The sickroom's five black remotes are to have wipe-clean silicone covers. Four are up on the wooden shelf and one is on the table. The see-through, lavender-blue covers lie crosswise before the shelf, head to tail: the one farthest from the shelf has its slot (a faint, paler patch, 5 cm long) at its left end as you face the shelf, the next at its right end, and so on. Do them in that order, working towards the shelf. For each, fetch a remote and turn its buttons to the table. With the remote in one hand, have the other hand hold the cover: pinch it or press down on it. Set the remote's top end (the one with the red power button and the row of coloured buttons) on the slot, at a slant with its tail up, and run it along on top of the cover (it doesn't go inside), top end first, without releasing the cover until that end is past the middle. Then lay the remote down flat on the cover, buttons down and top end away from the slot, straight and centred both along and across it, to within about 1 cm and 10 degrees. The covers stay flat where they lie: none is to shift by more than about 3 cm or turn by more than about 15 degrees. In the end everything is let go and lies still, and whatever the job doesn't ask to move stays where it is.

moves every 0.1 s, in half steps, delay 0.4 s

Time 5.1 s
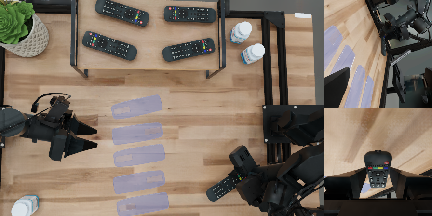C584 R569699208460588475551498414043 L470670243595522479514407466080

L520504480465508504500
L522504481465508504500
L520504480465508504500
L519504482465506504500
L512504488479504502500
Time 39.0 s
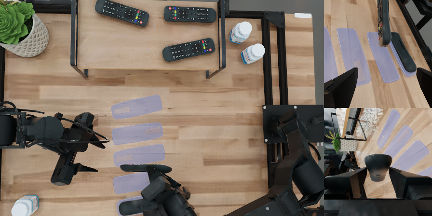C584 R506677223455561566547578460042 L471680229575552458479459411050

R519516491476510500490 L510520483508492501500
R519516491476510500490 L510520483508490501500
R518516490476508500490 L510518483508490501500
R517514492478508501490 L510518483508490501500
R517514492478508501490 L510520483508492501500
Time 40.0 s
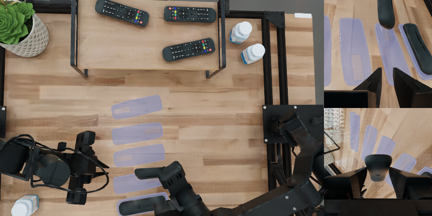C584 R514684218463582544538556426042 L475690220577559477492474404012

R517516492478508501490 L510518483508492501500
R516516494480508500490 L510520483508492501500
R517514492480508500490 L510520483508492501500
R516516494480508500490 L509522484508492501500
R514516493480508500490 L509518484508492501500
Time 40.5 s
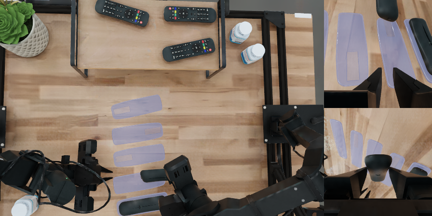C584 R518688216466589529532540414042 L477695216578561488499481402012

R509508495487506499490 L507512490504494500500
R509508495489504500490 L505510489504496500500
R508508493487504501490 L504514491504496502500
R509512495487506501490 L505514489505496502500
R509510495487504499490 L506512492504496502500
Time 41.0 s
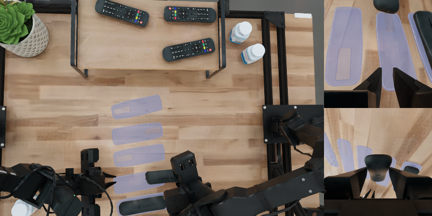C584 R522691214467593516525525407042 L479700212578563497505489401012

R509508495489504500490 L506512492504496500500
R506508496491504500490 L505512494
R505508498491504500490 L503510493503496499500
R505508498491502500490 L503508493502496501500
R505506498493502501490 L503508493504496502500
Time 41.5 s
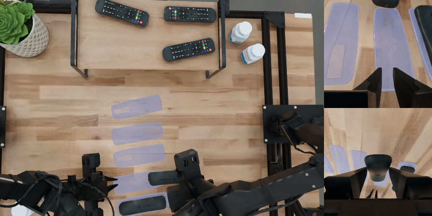C584 R524693213468595507522514403042 L480704210577564503509493401012

R505506498494504499490 L504506495
R504504495494504499490 L503508497
R504504495494502499490 L502506495502498501500
R503506497494502499490 L502506495
R503504499 L502504496
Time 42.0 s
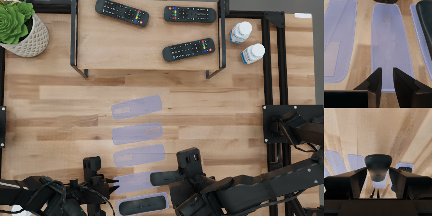C584 R526695213468595502519509402042 L481706208577564506511496401012

R503504499496502500490 L501506498502498501500
R505506498 L502506496
R503506497496502500490 L502508496
R503506497493502501490 L503508497503498499500
R505506498493502501490 L504508495
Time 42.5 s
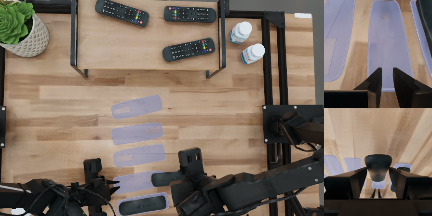C584 R527696212468595498517504401042 L481708207577564508512497401012

R503506497 L502508496
L500506500
L501504498
L498504499
L498504499
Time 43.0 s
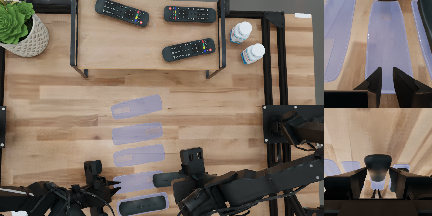C584 R528697211468594494515499401042 L482708207577562511514499401012

L498504499
L500504500
L499506502
L498504499
R500506500499500497490 L498504499
R502512501 L498504499
R500514500499500497490 L500504500
R497514501 L500506500
R497514501500500496490 L498504499
R494512499 L498504499
R482508496 L498504499
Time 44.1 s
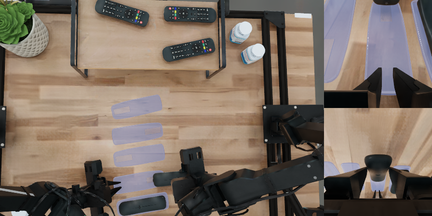C584 R528699211469595494515498401042 L482708207578562511514499401012

R476504496502500496490 L500504500
R469500495 L498504499
R479498497500500496490 L498506499
R479500497 L499506502
R475500497500500496490 L498504499
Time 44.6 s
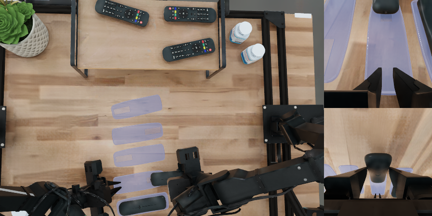C584 R525702211471596494514498401042 L482708207578562511514499401012

R469500495
R472498494502500496490 L498504499
R473498497502500496490 L499506502
R473500497500500496490 L500504500
R470498498500500496490 L498504499
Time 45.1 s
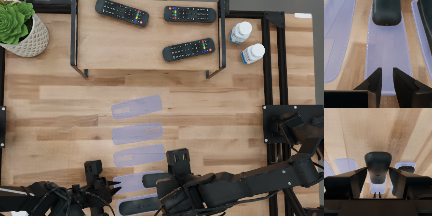C584 R519702210475597494514498401042 L482708207578562511514499401012

R473500497 L498506499
R474502495499500502490 L496500500
R469504495499500508490 L491496500
R469506495500500511490 L489492500
R473504497500500511490 L489492500
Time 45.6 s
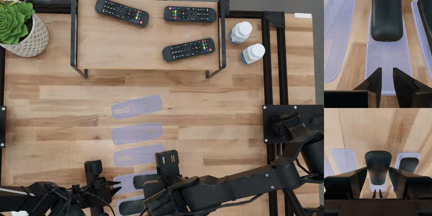C584 R512702209478597495514498401042 L482708207578562511514499401012

R476508496499500517490 L488484497
R476514496496500524490 L486478498
R477518496496500529490 L484476497
R479518497495500531490 L485476500
R486514498497500525490 L485476500
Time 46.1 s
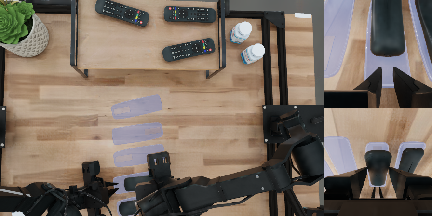C584 R506703208471595494514498401042 L480707206577563510514499401012

R490510498499500517490 L483478499
R494508499498500510490 L489486500
R496510500499500508490 L497494501
R498506499500498504516
R500502500499500502516
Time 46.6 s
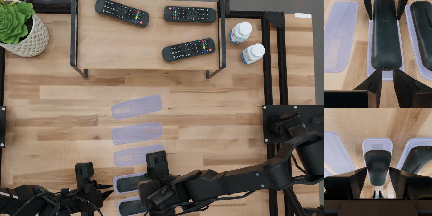C584 R501708207450586491515498401042 L476701206577563510514499401012

R501500503500500500515
hold
hold
hold
hold
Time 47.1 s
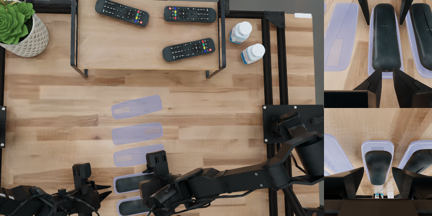C584 R500709207447584490515498401056 L475700205577563510514499401012

R502484505 L500482504504500500500
R502464510 L501464507508502497500
R504452521499498502500 L502454514518506490500
R507450534 L504456520528510486500
R511458540500496500500 L505460524533510484500
R512464541500496500500 L504466526533510484500
R511468540500494500500 L504468526533512484500
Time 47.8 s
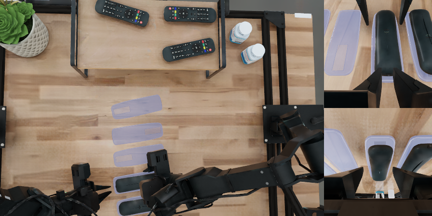C584 R501703209446584490515498401058 L476694207579561512512504401012

R510470542 L505470524533512484500
R512468543499496502500 L505470524534512483500
R511466540499496502500 L506468525534512483500
R511468540499494502500 L505468524536512483500
R511468540 L504468526536510483500
